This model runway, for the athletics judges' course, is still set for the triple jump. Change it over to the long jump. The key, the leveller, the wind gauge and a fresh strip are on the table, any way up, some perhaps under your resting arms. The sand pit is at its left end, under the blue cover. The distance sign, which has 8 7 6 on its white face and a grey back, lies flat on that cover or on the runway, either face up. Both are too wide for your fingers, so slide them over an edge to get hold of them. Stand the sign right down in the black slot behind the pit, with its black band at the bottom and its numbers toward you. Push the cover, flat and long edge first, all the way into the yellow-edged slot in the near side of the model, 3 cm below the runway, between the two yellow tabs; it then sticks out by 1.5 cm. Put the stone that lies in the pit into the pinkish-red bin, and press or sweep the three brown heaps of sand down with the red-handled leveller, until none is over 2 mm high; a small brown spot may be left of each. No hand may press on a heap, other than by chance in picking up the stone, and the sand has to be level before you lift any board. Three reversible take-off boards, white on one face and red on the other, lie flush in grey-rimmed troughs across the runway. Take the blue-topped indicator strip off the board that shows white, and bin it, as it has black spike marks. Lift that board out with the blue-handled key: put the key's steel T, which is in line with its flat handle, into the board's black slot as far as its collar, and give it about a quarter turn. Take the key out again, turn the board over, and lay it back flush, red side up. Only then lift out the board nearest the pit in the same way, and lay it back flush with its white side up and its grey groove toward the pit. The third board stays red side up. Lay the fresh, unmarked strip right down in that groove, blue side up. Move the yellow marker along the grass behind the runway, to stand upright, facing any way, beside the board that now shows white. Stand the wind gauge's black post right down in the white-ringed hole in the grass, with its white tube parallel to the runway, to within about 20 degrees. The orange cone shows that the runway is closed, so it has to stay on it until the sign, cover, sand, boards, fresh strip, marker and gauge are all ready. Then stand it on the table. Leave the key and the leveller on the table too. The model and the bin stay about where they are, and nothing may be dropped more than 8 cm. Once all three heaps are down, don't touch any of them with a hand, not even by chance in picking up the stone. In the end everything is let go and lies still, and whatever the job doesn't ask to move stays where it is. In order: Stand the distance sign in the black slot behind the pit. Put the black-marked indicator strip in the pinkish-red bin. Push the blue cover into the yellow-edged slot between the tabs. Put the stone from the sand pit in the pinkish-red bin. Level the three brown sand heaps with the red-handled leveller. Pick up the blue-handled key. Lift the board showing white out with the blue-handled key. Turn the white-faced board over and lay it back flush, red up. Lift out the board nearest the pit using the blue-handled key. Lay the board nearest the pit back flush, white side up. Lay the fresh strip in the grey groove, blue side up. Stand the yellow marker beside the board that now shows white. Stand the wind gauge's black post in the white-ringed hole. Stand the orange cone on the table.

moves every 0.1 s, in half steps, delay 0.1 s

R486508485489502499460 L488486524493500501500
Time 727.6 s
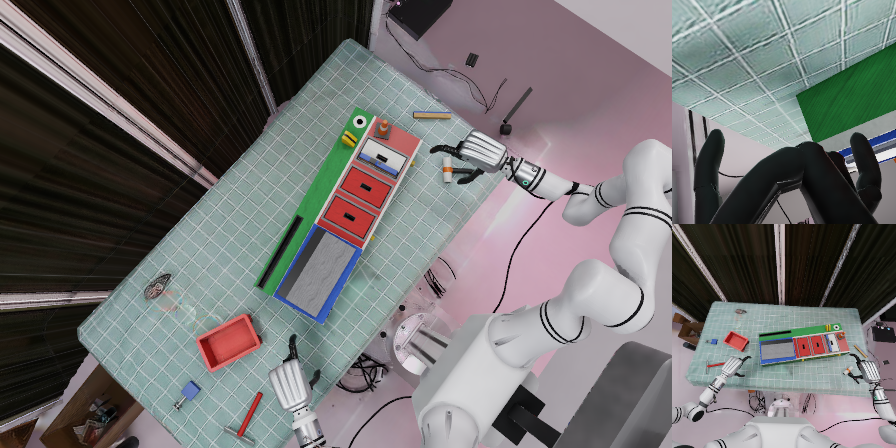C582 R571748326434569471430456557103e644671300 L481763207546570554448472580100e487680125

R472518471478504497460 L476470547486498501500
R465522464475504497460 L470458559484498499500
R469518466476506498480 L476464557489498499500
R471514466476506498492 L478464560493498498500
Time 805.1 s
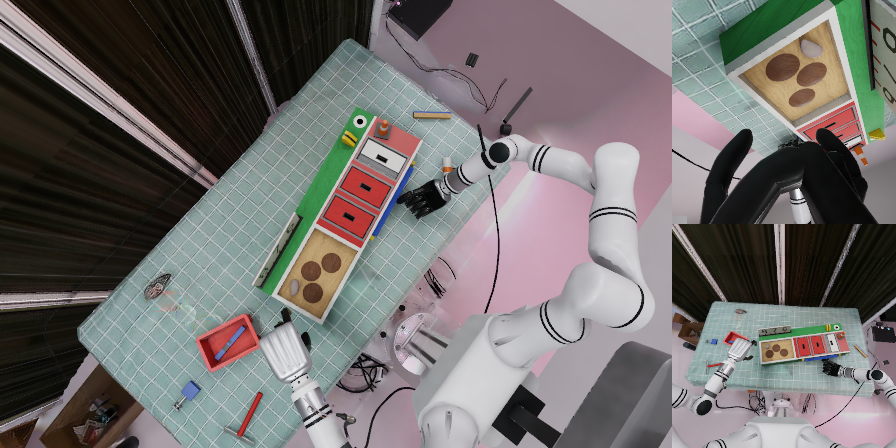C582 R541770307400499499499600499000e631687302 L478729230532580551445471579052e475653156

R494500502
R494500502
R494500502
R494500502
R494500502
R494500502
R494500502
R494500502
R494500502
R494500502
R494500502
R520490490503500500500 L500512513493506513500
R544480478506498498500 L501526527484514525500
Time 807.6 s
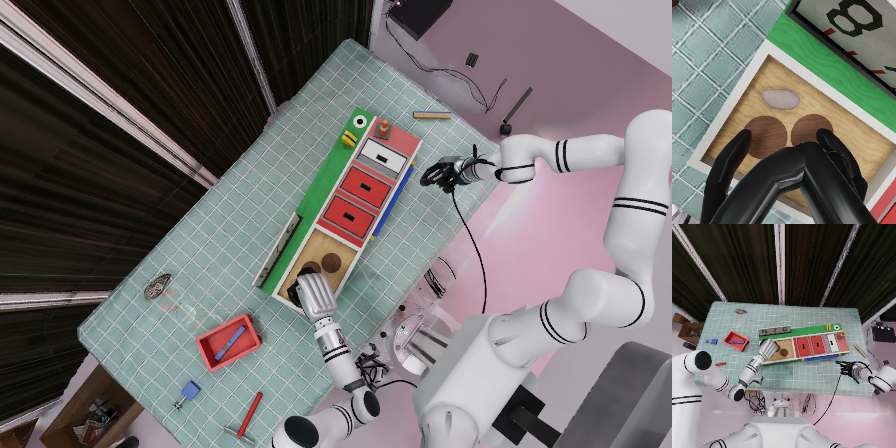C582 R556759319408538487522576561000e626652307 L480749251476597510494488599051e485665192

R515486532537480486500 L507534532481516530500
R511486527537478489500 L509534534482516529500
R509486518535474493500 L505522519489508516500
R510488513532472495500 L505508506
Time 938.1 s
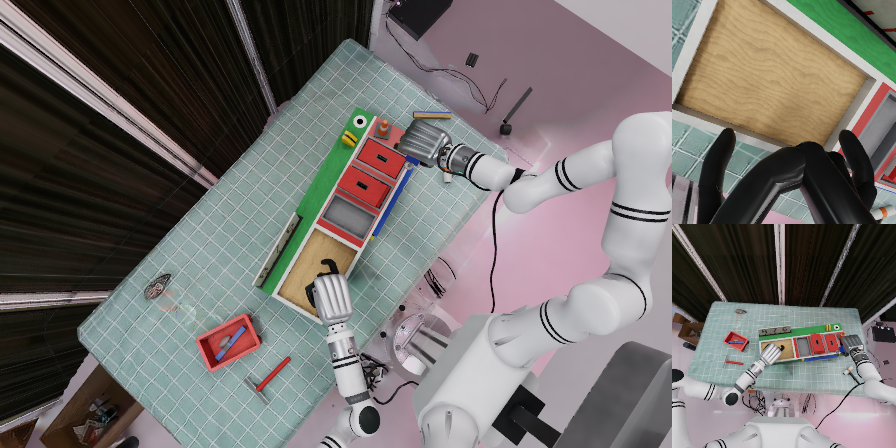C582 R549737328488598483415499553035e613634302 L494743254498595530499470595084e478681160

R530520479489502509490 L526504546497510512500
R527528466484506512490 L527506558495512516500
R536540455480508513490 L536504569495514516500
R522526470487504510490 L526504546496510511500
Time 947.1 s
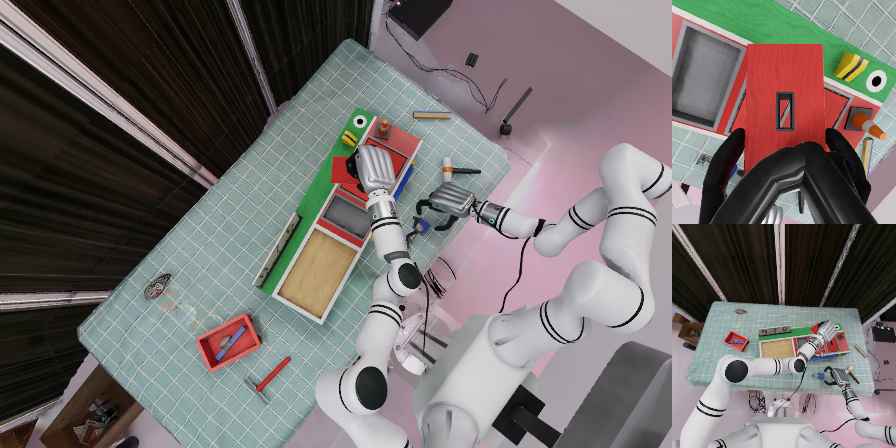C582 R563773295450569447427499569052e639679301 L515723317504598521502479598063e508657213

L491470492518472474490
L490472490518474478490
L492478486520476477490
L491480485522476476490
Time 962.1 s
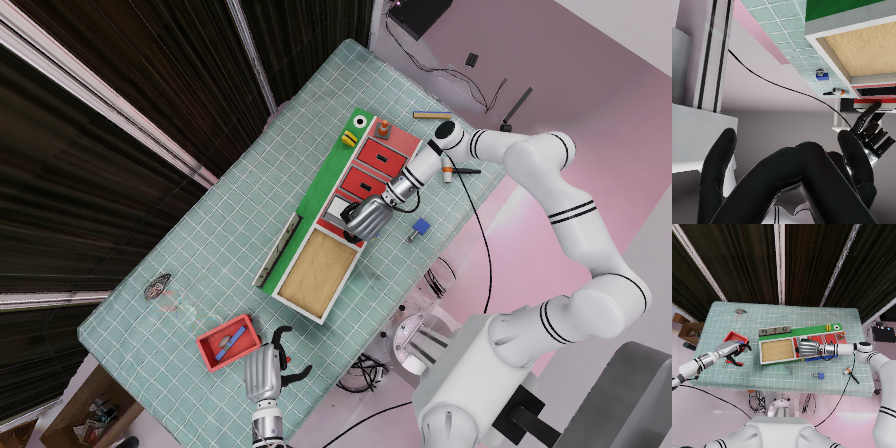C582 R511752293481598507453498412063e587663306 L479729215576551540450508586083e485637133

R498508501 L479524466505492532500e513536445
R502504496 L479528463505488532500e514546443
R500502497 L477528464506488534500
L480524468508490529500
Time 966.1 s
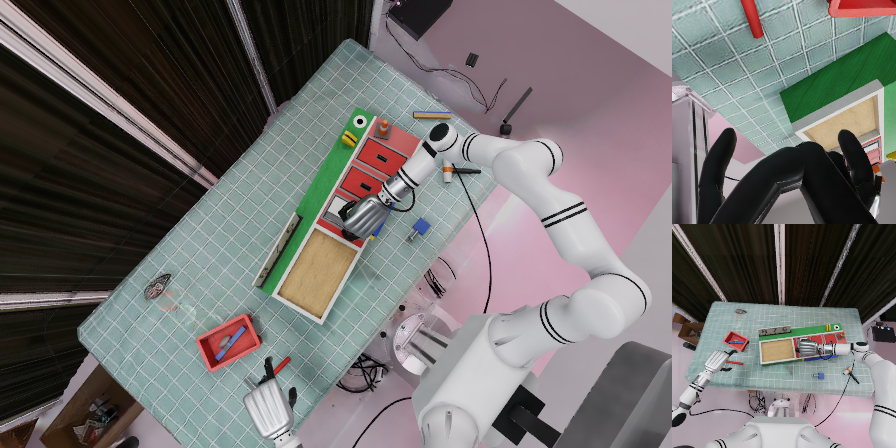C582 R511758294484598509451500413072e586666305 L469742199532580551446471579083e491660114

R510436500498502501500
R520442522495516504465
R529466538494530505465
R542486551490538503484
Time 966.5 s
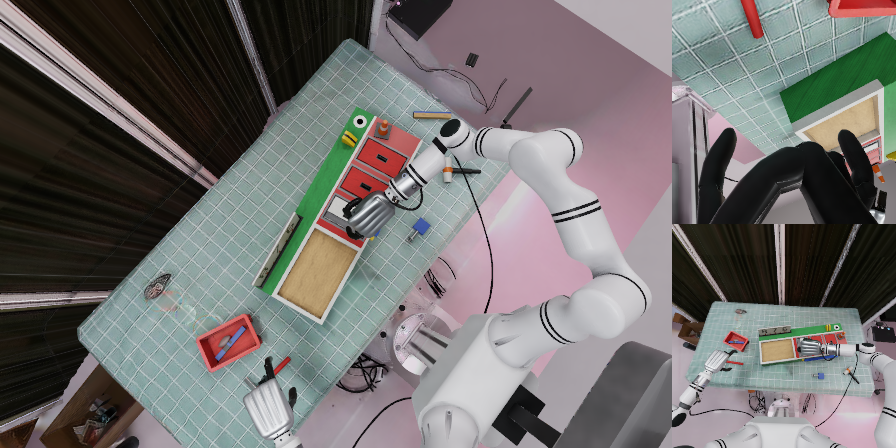C582 R515750296483598507444496417040e592660307 L469742199532580551446471579083e491660114

R539488551486538505500
R539490553486540505500
R539490551487540503500
R538488552488540504500
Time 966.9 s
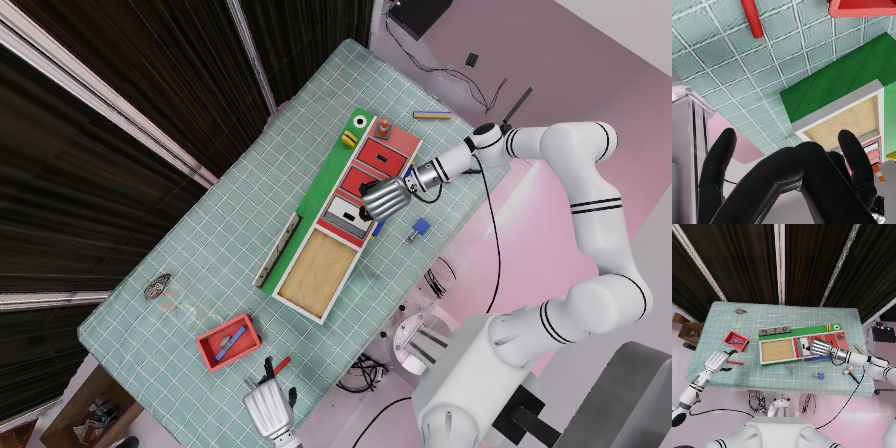C582 R523748305482598502424488436040e604658309 L469742199532580551446471579083e491660114

R539488551486538505500
R539492551485538504500
R536492550486540505500
R537492547486540505500
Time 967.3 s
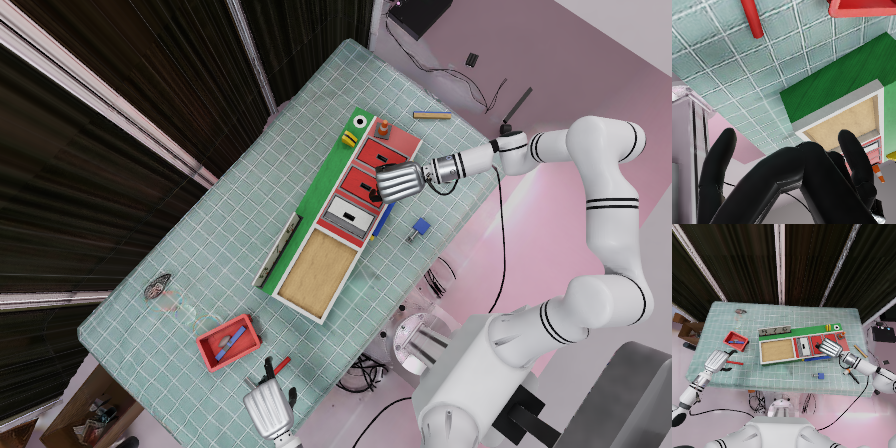C582 R531747315479598498411480459040e614658309 L469742199532580551446471579083e491660114

R540494548485540504500
R536494550485538504500
R536494550485538504500
R536496550488538504500
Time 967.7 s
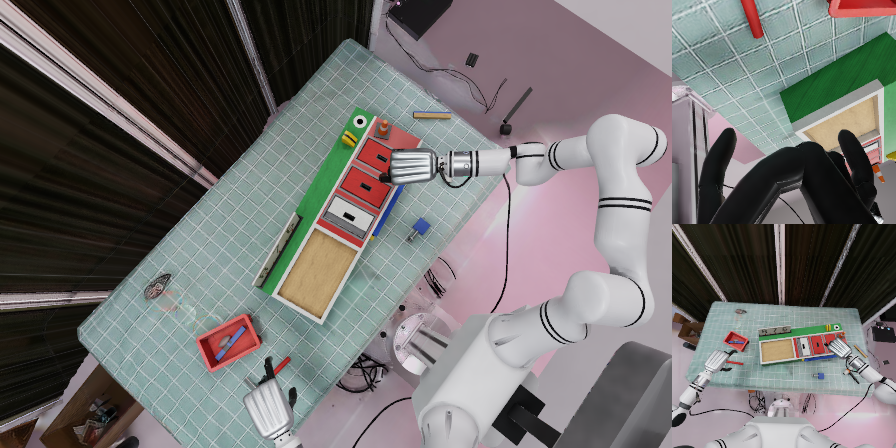C582 R538747323475597494404475487040e622659309 L469742199532580551446471579083e491660114

R537498547487538503500
R536500546485540504500
R535500549486540505500
R536502546485538504500
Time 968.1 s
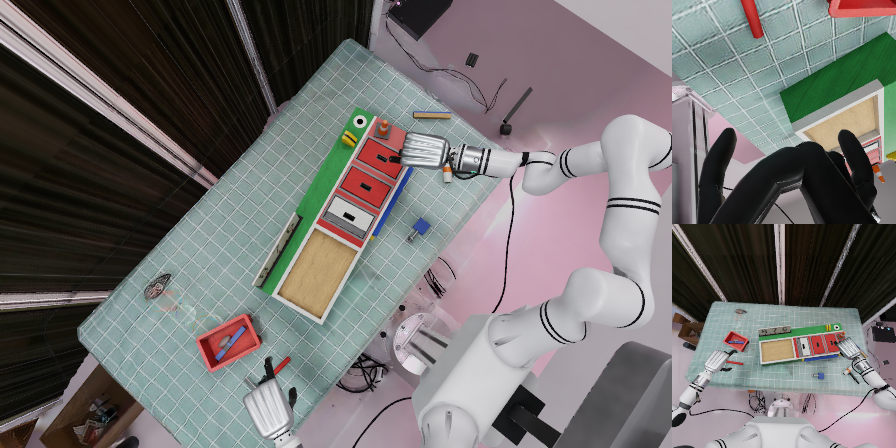C582 R545747331472596493404473511040e627659308 L469742199532580551446471579083e491660114

R533504545485538504500
R533506545487538503500
R533508545485540504500
R530510542486538505500
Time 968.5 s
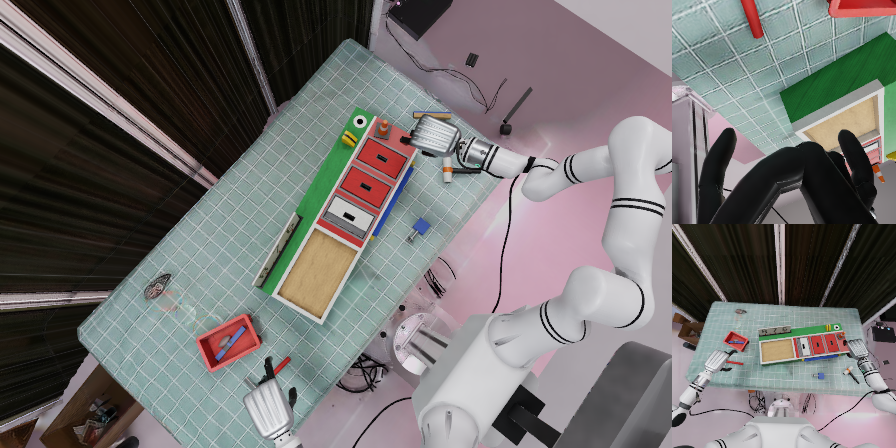C582 R552749341468594491413474542040e630660307 L469742199532580551446471579083e491660114

R530512542486538505500
R530514542486538505500
R529514544486540505500
R527516545486540505500
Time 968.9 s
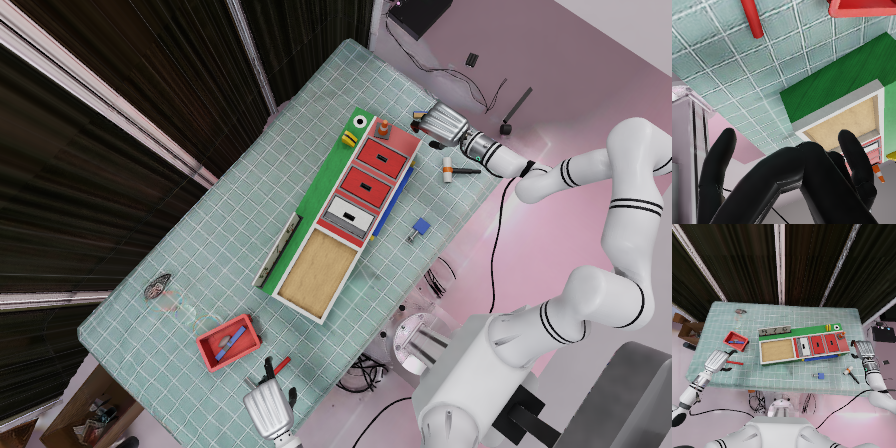C582 R559753350463593492428477566040e630663307 L469742199532580551446471579083e491660114

R526518543486538505500
R526522543486538505500
R524522544488538504500
R524524544488538504500
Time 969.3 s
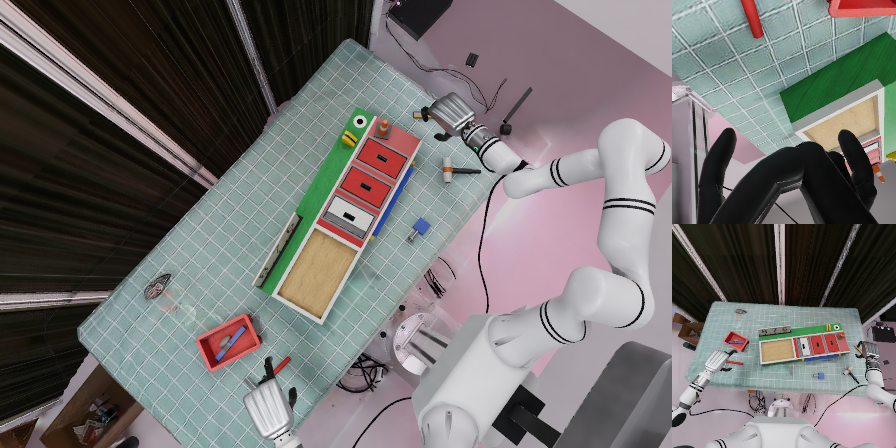C582 R565758358459591493449483584040e626666308 L469742199532580551446471579083e491660114

R524526544486538505500
R524530544486538505500
R522532541486538505500
R518532536488536504500
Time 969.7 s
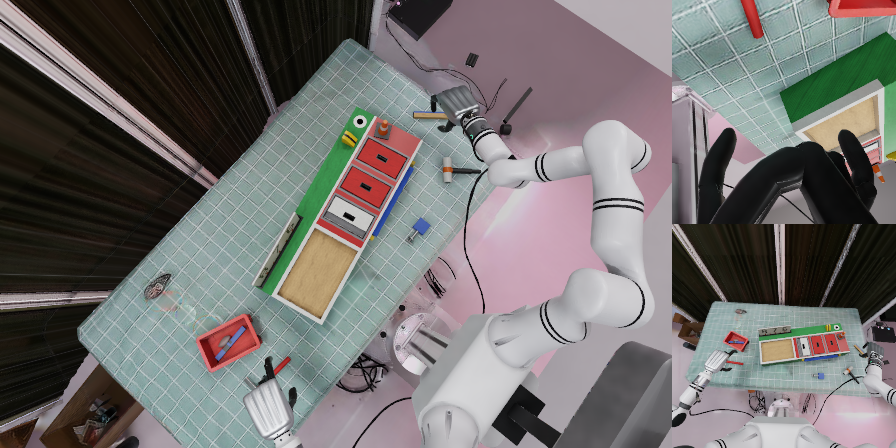C582 R570764367455589497474490596040e621669309 L469742199532580551446471579083e491660114

R515530532491530505500
R510524525491524505500
R505512514495512504500
R501506512497510502500
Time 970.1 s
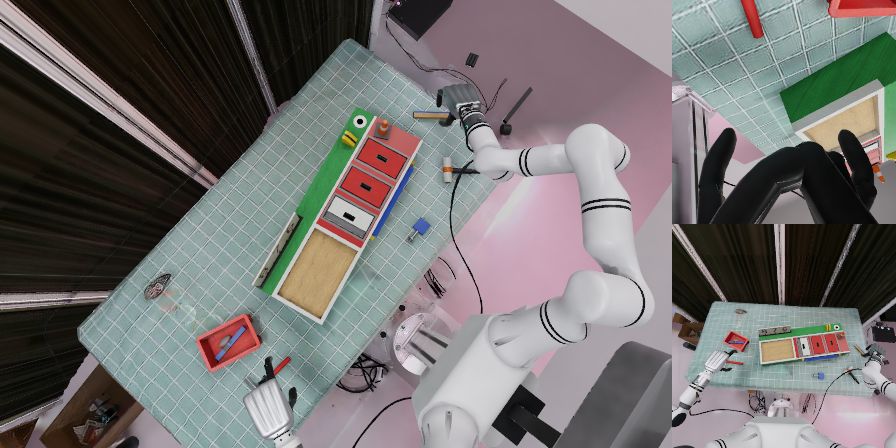C582 R573769372453588499489495599040e617672309 L469742199532580551446471579083e491660114

R505510514497512502500
R504510515495512504500
R503510510497510502500
R501506512497510502500
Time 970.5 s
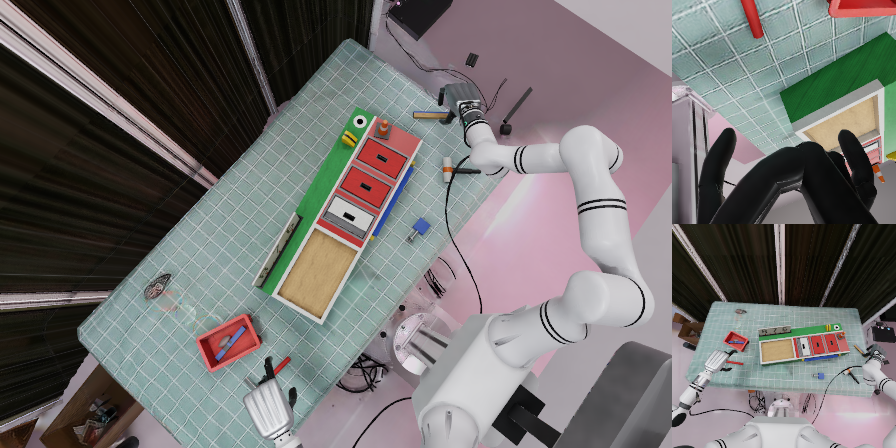C582 R575772374452588501497498600040e615674309 L469742199532580551446471579083e491660114

R501508512497510502500
R503506513497508502500
R501506507498506501500
R499500506
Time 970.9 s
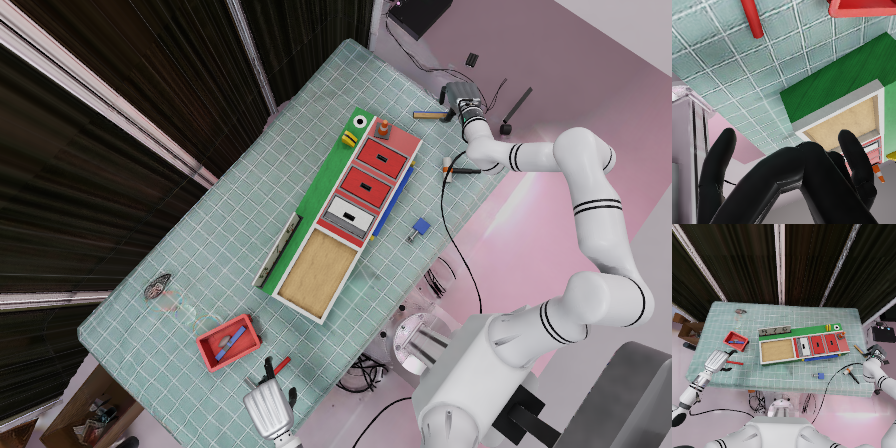C582 R576774376452587501502500600040e613676309 L469742199532580551446471579083e491660114

R497498502
R498496504
R498496504
R500496503
R500496503
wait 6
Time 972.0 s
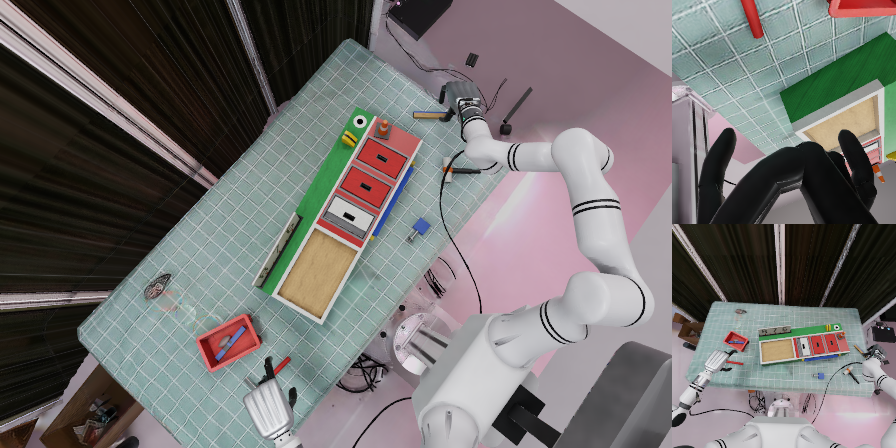C582 R575774376451587502503500600040e613676309 L469742199532580551446471579083e491660114

R506512498
R510522497
R514530495
R509526493
R504520495500500500491
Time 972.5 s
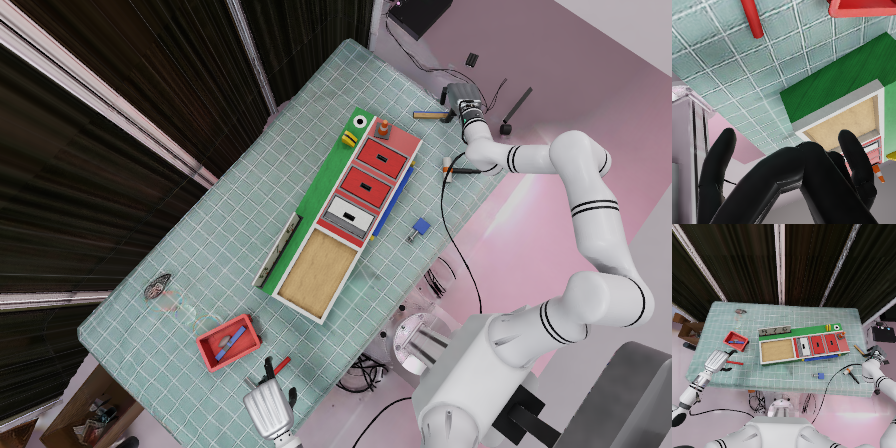C582 R577777377451587503503499600040e613679308 L469742199532580551446471579083e491660114

R499520496498500501491
R498520497
R498518497
R494518495
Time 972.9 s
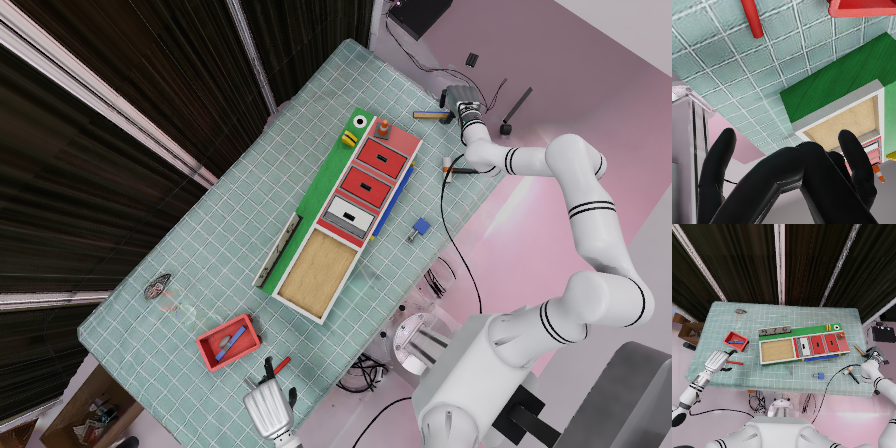C582 R577779377450587503504499600034e613681308 L469742199532580551446471579083e491660114

R496512495499500498470
R496508495499500498470
R500504497499500498490
R500504497500498500490
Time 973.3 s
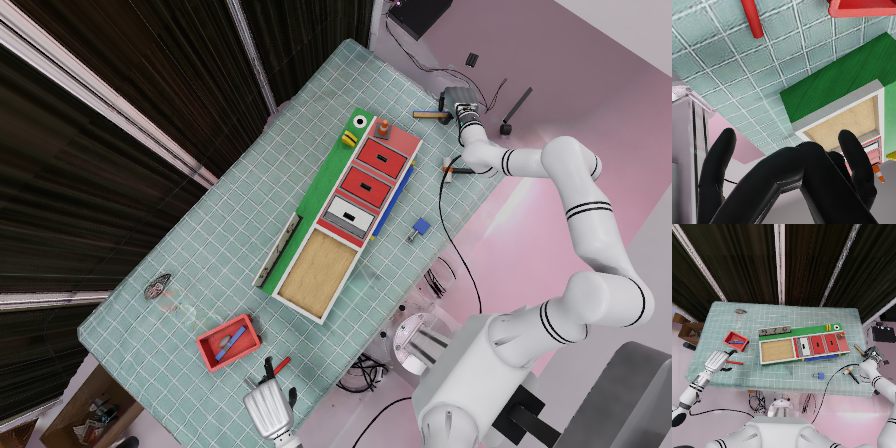C582 R576781376451587502504500600016e612683307 L469742199532580551446471579083e491660114

R500504497500498500490
R502506496
R502504496
R500504497
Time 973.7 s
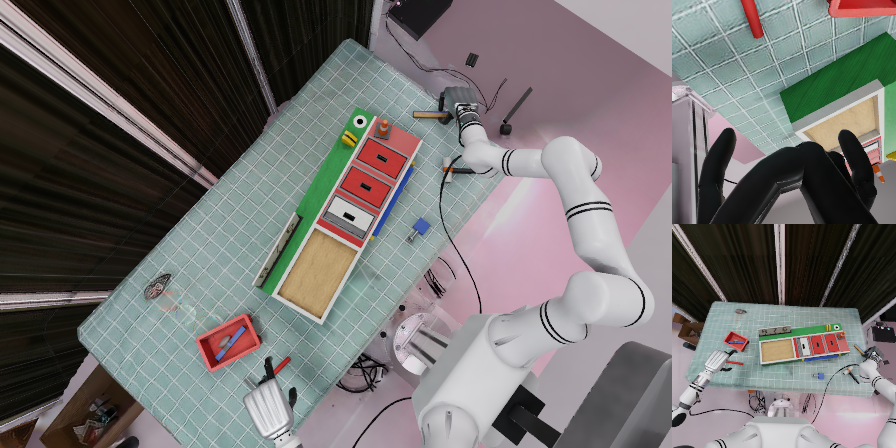C582 R576781376451587502504499600016e612683307 L469742199532580551446471579083e491660114

R500504497
R500504497
R500504497
R500502497
R500502497
R500502497
R500502497
R500502497
R500502497
R500502497
R499476496 L511466524508514501460
R501448494 L521432550515528503460
R496420488506490511490 L522418561517536509471
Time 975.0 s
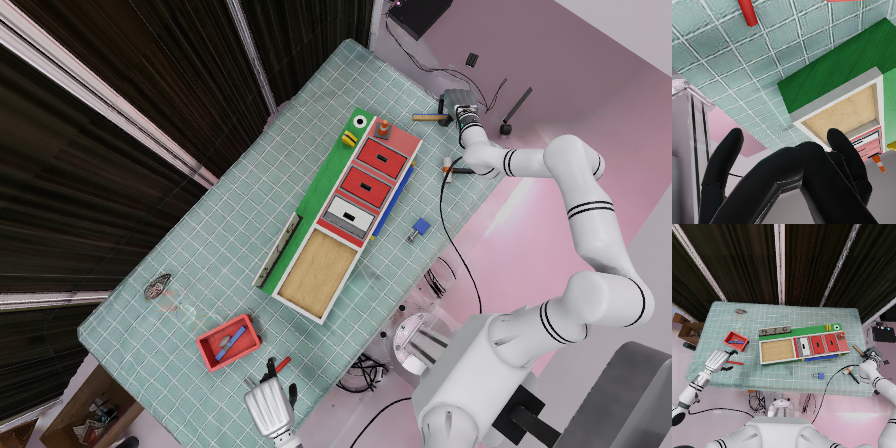C582 R576778373451587500503502600016e616679308 L471736204537577553452467581046e490657116

R489406476509482521490 L522422561517536509493
R487414457507474522490 L522428561517536509500
R481412456510470523490 L522430561520536510500
R472418451510468523490 L525434562520536510500
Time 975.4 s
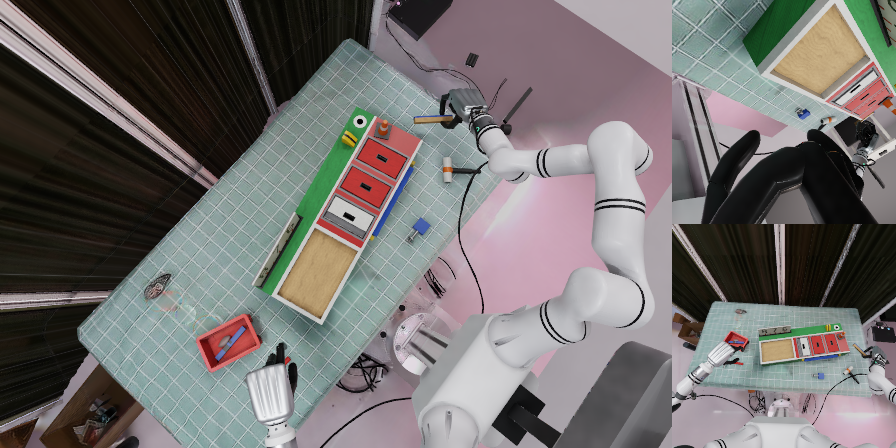C582 R572762364437578493487498599016e628668307 L476721216547571552475454585038e486652122

R465422446509468521490 L526438563519534508500
R459428443509466521490 L526442563519534508500
R456430440509466521490 L526446563519536508500
R458442446509470515490 L523456556518532506500
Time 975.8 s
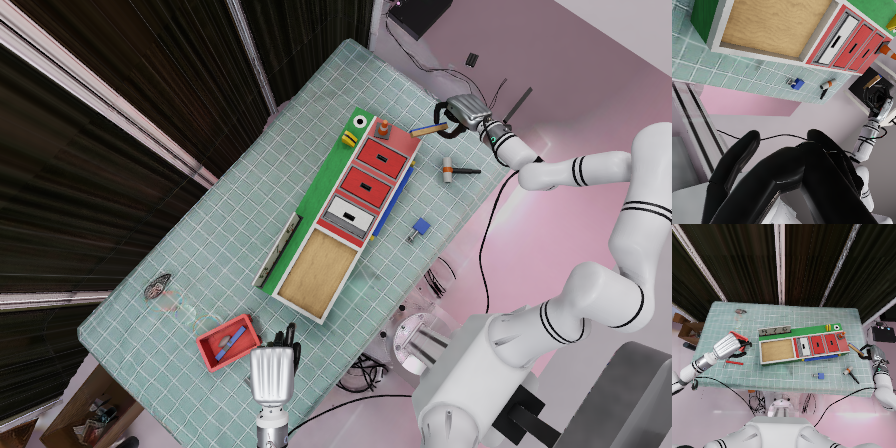C582 R564749351428567480465490593016e640662303 L481709228556567549498442582038e482653130

R460452455507474512490 L521464550515528506500
R464458460506476511490 L519470541514524505500
R462460458506476511490 L520470542514524505500
R460462455506476511490 L520474542514524505500
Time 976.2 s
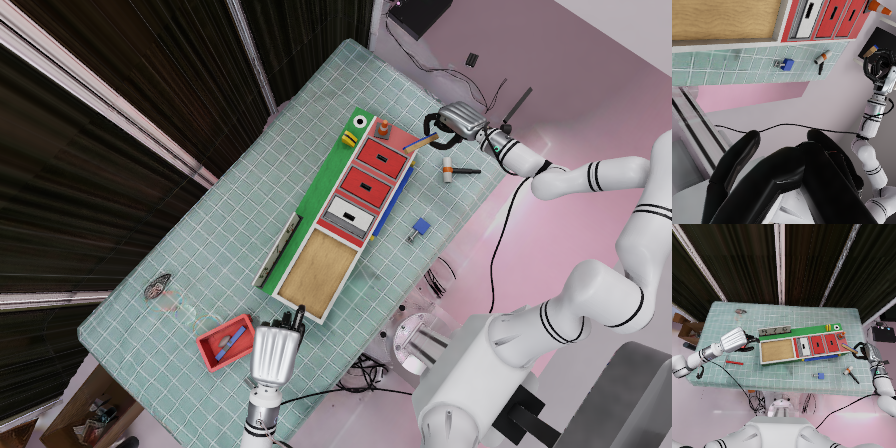C582 R557742342427562471453485587016e645661300 L484704236562564545512436576038e478656138

R458464456507476509490 L520474542514524505500
R458464456507474509490 L520478542514524505500
R457466455506474511490 L520478542514524505500
R457468455505474509490 L520480542514524505500
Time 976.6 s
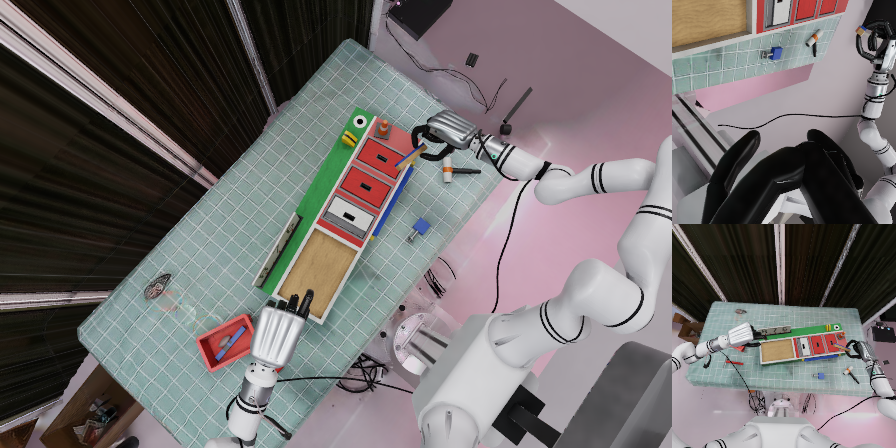C582 R549736332429557459440480577016e646661299 L487699244567562540525430567038e476661148

R454470454505476509490 L512488526510514503500
R453470453506474508490 L507496509
R452470451505474509490
R450472452505474509490
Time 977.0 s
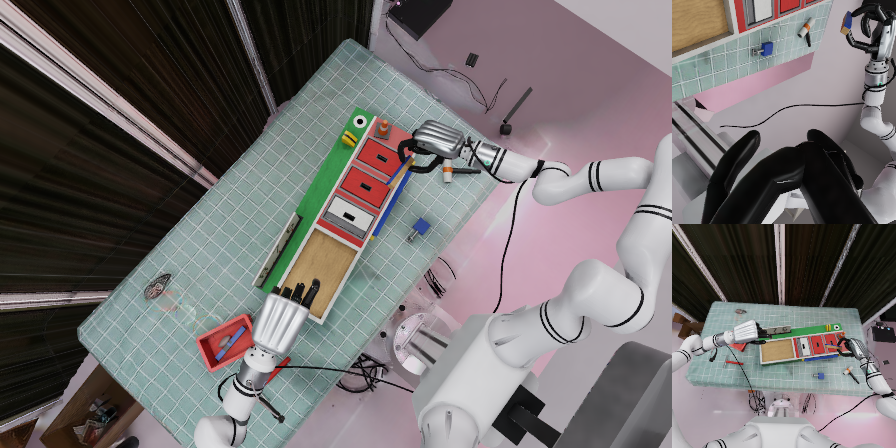C582 R539730320434553447428474564016e644661300 L489697248570561538531427561038e475665155

R449472451505474509490
R451472450505474509490
R454474450505474509490
R452476448505474509490
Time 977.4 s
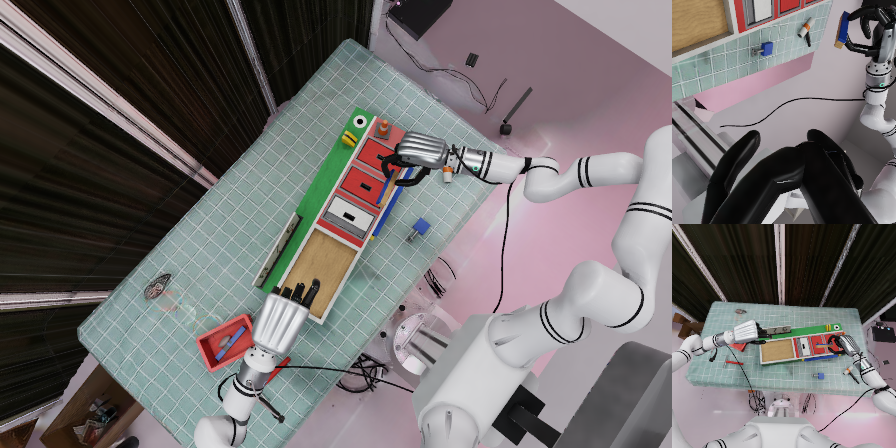C582 R531726311440550437420470552016e640662303 L489697248570561538531427561038e475665155

R451474450505474509490
R450474448503474510490
R450476448503474510490
R451476447503474510490
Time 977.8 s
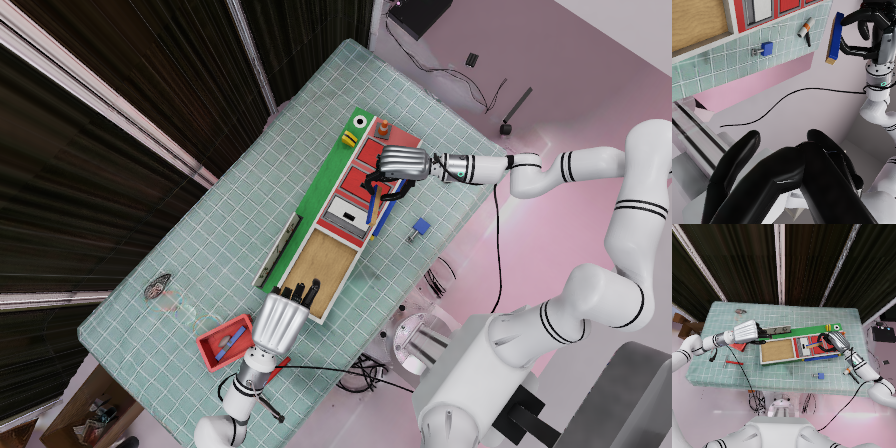C582 R520721299451546426414464536016e632663306 L489697248570561538531427561038e475665155

R452474448503474510490
R453476446503472510490
R453476446505472509490
R453476446505474509490
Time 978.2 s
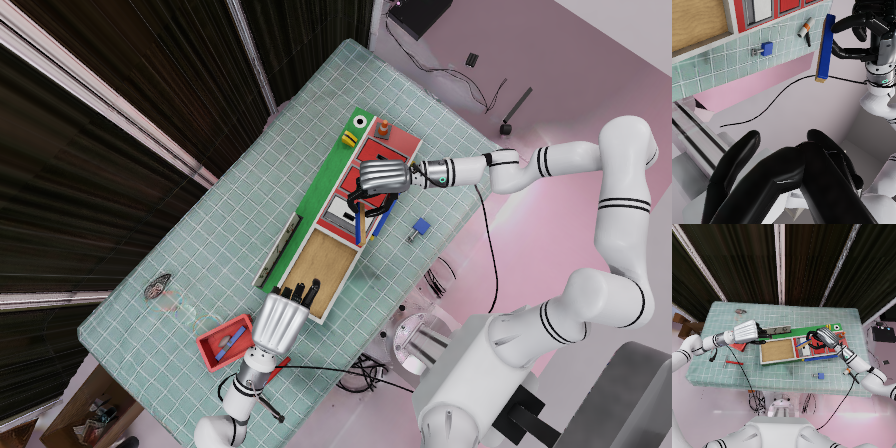C582 R513718289461544419411460522016e623664309 L489697248570561538531427561038e475665155

R453474446502474509490
R455476446502474509490
R454476444503472510490
R456478443500472510490
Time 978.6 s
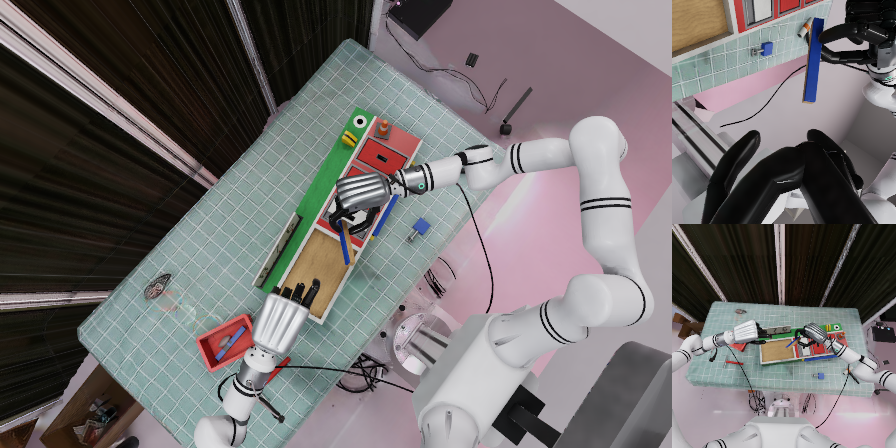C582 R502714277475542413411455504016e609665310 L489697248570561538531427561038e475665155

R461478447502476509490
R476484466502484506490
R479486473502486506490
R480488475502486506490
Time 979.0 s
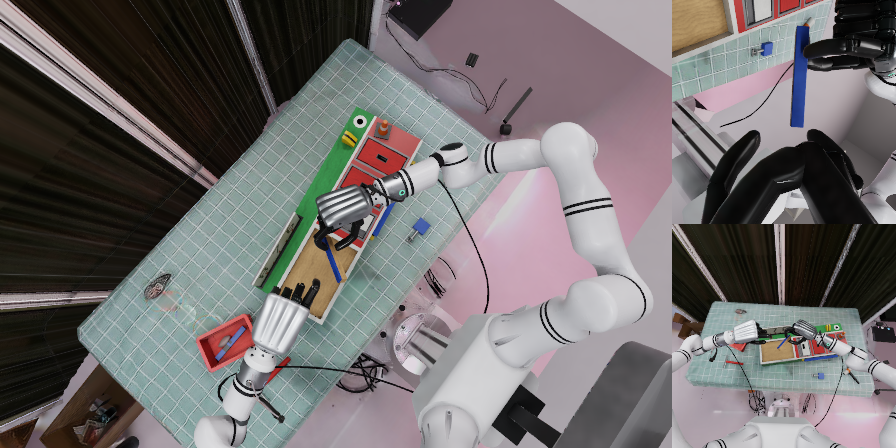C582 R497711270484542411413452494016e600666309 L489697248570561538531427561038e475665155

R481486469501486507490
R484488477501490504490
R488490481500492503490
R490490487501492504490
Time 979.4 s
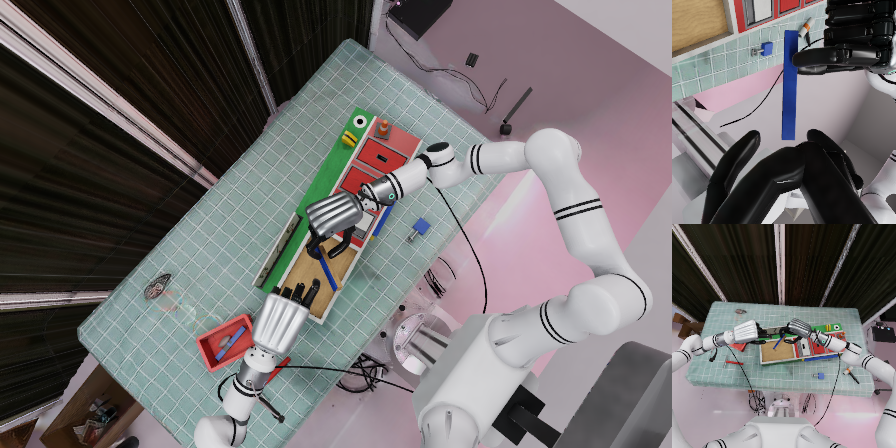C582 R493709265490541409415450487016e593667308 L489697248570561538531427561038e475665155

R491492489502494503490
R493492488501494502490
R491490489500494503490
R491492489501494504490
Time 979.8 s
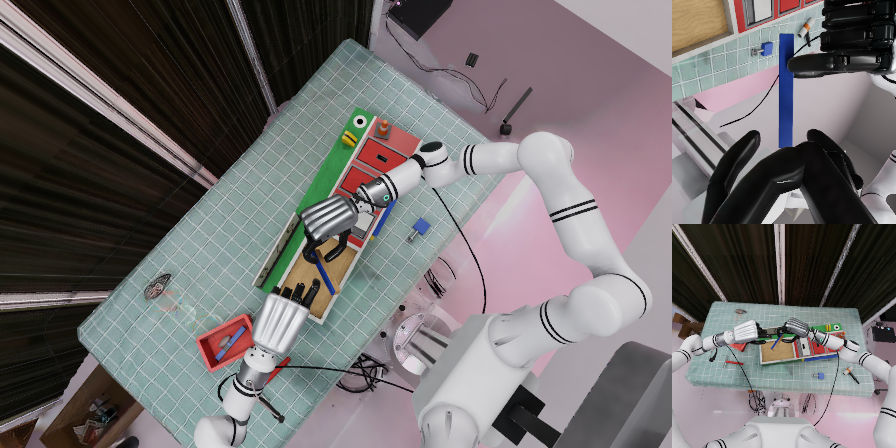C582 R492709263492541409416449484016e591667307 L489697248570561538531427561038e475665155

R494492489501494504490
R498494494
R499494498
R499496498
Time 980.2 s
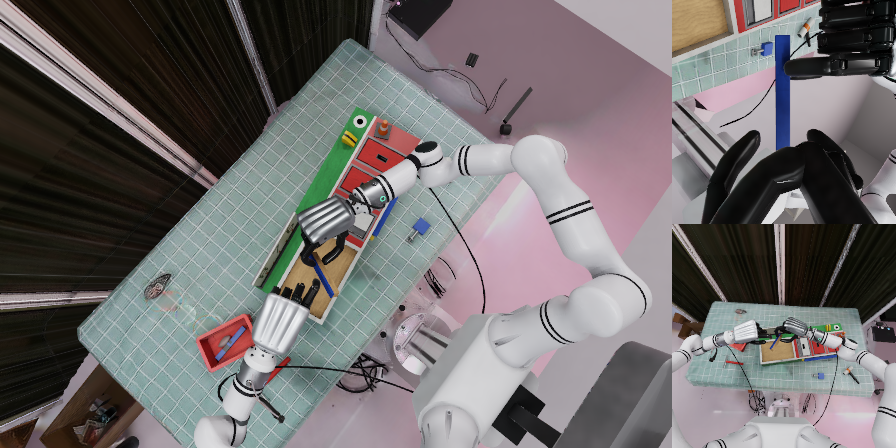C582 R491709262494541409417448482016e589668306 L489697248570561538531427561038e475665155

R500496497
R500496497
R499496498
R500496500
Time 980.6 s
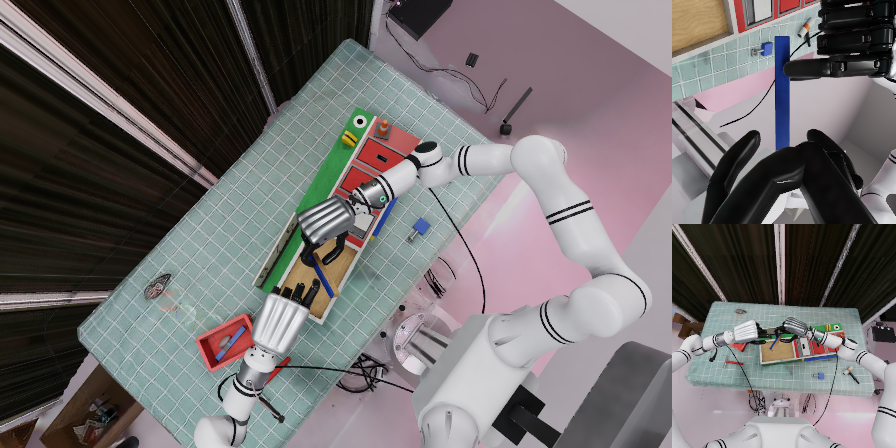C582 R491708262494541409417447482016e589668306 L489697248570561538531427561038e475665155

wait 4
L512510506498498501500
L520516510
L520518510
L513518507499496498500
